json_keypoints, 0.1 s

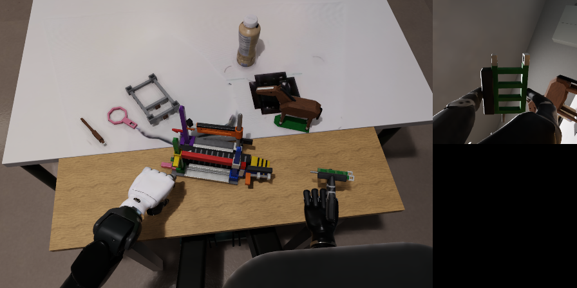R 380 -231 134, 79 -11 60, 54 -32 -78, 54, tips -1 81 174, -2 150 179, -14 100 120, -32 100 120, -50 102 118. L 387 162 65, 12 -22 -97, 90 -39 19, 31, tips -1 98 165, -5 145 174, 7 102 116, 26 106 115, 44 111 111. Camera 117 64 872, 44 -3 -90, -8 -100 0
{"right": {"points": [284.7, -218.0, 61.6, 359.3, -219.5, 162.7, 399.8, -243.3, 105.1], "thumb": [-0.6, 81.0, 173.8], "index": [-1.8, 150.1, 179.3], "middle": [-14.3, 100.1, 119.8], "ring": [-32.0, 99.9, 119.6], "little": [-50.3, 102.4, 118.4]}, "left": {"points": [373.0, 188.3, 181.5, 409.9, 152.5, 70.1, 363.9, 172.4, 60.2], "thumb": [-1.3, 97.9, 164.8], "index": [-4.8, 145.3, 174.4], "middle": [7.3, 102.1, 116.0], "ring": [26.2, 106.3, 114.8], "little": [44.2, 110.9, 111.4]}}

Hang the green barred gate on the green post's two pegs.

{"right": {"points": [284.8, -217.9, 61.3, 371.5, -226.6, 145.3, 387.7, -236.2, 122.1], "thumb": [-0.6, 80.9, 173.8], "index": [-1.8, 149.9, 179.3], "ring": [-32.0, 100.0, 119.4]}, "left": {"points": [348.9, 165.3, 186.4, 391.5, 118.9, 80.2, 341.0, 142.8, 65.3], "thumb": [-1.3, 98.6, 164.5]}}
